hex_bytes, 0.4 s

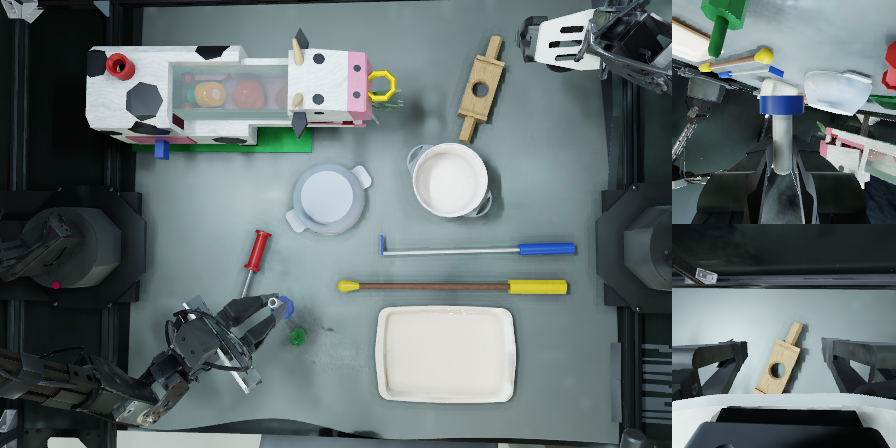R 241 683 277, -26 82 50, 97 23 11, 62. L -127 749 -91, 76 34 56, -64 25 73, 13. Camera 859, -5 100 3, 100 5 0

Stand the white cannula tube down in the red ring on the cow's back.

80080080080080080000082778278C6E58C94B5FFF
